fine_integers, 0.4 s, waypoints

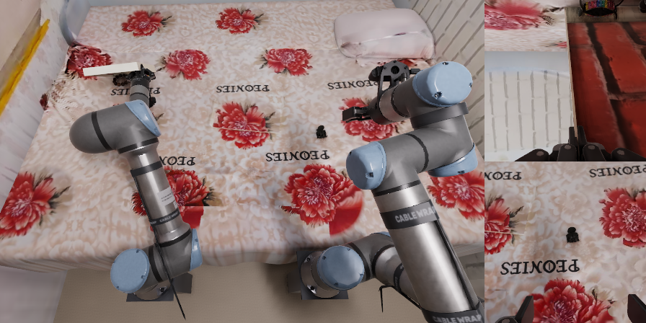R 375 -373 417, 46 -3 -89, -2 -100 2, 88. L 866 436 195, 98 17 -7, -17 99 0, 4. Camera -85 -23 999, 49 0 -87, -1 -100 -1
37472,-37309,41673,30278,-195,7428,8759,86561,43611,19525,-1346,16381,1319,394

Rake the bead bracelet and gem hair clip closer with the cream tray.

37473,-37309,41675,30278,-196,7429,8760,82897,43158,19921,-1647,16587,1445,8
